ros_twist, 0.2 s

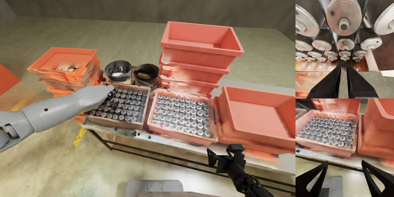R 282 -276 166, 80 -3 -60, -3 -100 1, 89. L 581 386 112, 12 56 -82, -98 20 -1, 14. Base. Camera 159 60 743, 60 0 -80, 0 -100 0

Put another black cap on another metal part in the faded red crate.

right_twist: {linear: {x: 0.000, y: 0.000, z: 0.000}, angular: {x: 0.00, y: 0.00, z: 0.00}}
right_gripper: {position: 0.089}
left_twist: {linear: {x: -0.003, y: 0.008, z: 0.000}, angular: {x: 0.00, y: 0.00, z: 0.00}}
left_gripper: {position: 0.007}
cmd_vel: {linear: {x: 0.000, y: 0.000}, angular: {z: 0.00}}
